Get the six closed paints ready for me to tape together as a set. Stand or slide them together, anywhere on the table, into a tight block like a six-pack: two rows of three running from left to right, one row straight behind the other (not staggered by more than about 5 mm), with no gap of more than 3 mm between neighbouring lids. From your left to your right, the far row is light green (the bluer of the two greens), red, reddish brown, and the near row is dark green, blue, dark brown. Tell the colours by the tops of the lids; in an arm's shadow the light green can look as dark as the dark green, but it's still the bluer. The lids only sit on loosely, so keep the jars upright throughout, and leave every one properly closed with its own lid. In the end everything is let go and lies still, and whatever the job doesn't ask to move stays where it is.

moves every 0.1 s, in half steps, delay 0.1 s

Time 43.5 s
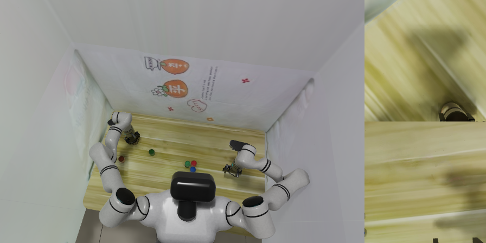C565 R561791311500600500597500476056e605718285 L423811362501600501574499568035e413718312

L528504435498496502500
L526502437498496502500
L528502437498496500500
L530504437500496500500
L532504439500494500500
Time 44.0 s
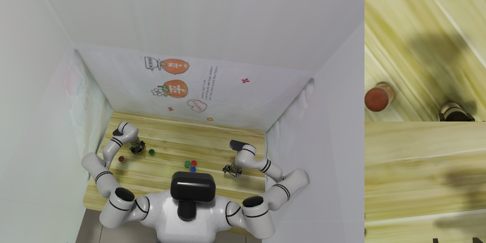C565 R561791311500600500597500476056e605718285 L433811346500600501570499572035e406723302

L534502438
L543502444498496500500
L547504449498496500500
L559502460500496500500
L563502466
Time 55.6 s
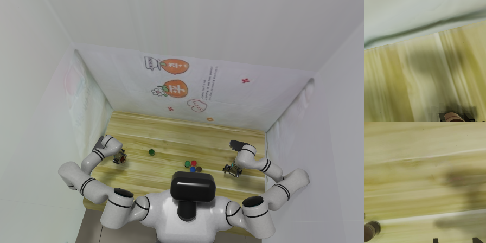C565 R561791311500600500597500476056e605718285 L403811336487599506539499592034e389711289

L500502498498500500494
L500500498498500500494
L516498496500508500494
L534494495500514500504
L552496495500524500500
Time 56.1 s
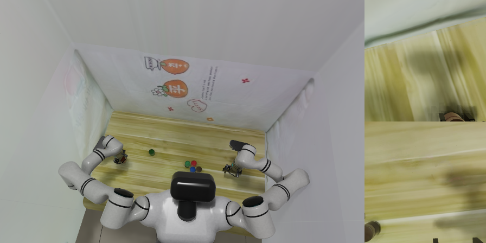C565 R561791311500600500597500476056e605718285 L406811336487599507544500590034e389712290

L566500498500532500500
L574502495498534500500
L574500495498532500500
L574500497500534500500
L574500497500534500500
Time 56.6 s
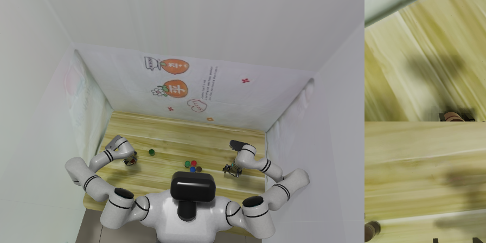C565 R561791311500600500597500476056e605718285 L422811335489599509565500576034e393714295

L574500495500534498500
L576500495500534498500
L574500495500532500500
L576500497500534500500
L576500501500534500500
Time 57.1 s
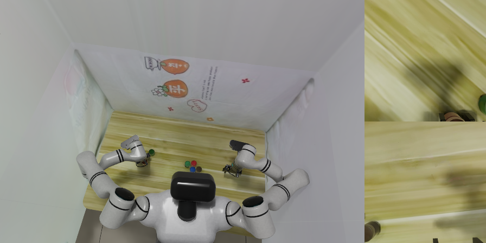C565 R561791311500600500597500476056e605718285 L440811333493599512585500553034e401717302

L577500503500534500500
L573500509500534500500
L572500513500532500500
L574500513500532500500
L575500511500534500500
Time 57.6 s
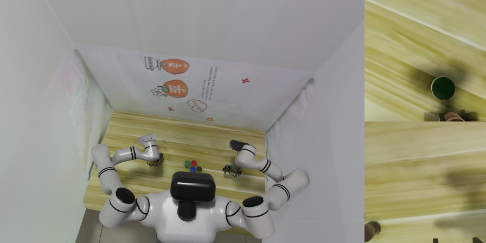C565 R561791311500600500597500476056e605718285 L459811336496599514597500525034e412719310

L575500511500534498500
L575500511500532498500
L575500509500532500500
L577500509498532500500
L575500509498532500500
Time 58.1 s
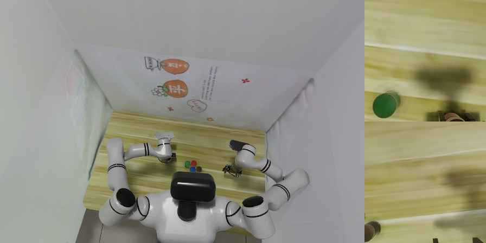C565 R561791311500600500597500476056e605718285 L479811340501599514600500492034e428718317

L575498511500532500500
L577498509500532498500
L575500509500532498500
L575500509500532500500
L577498507500532500500
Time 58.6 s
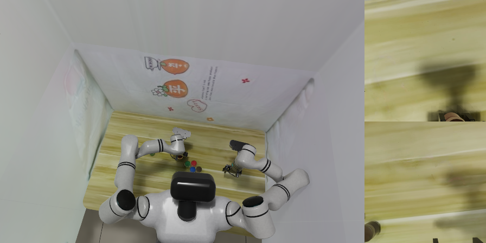C565 R561791311500600500597500476056e605718285 L496811343505599513593501463034e444717319

L579498503500532498500
L576500501498532498500
L576500493498532500500
L579498486500532500500
L576500471500532500500
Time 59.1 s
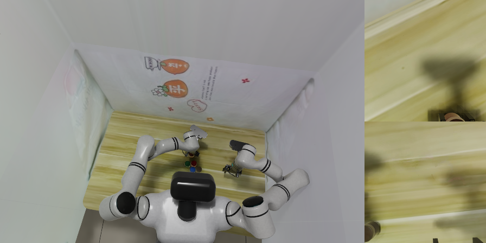C565 R561791311500600500597500476056e605718285 L515811344508599511577501436034e460715318

L569500461500532500500
L551500449498520498500
L535500448498508498500
L517500466e516486498
L496502476e499482508
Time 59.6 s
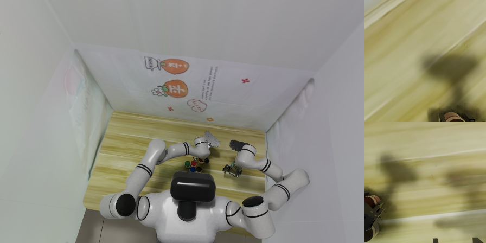C565 R561791311500600500597500476056e605718285 L527811334511599509567499425034e468714315

L486500479
L487500487
L485502493
L483502492
L487502493
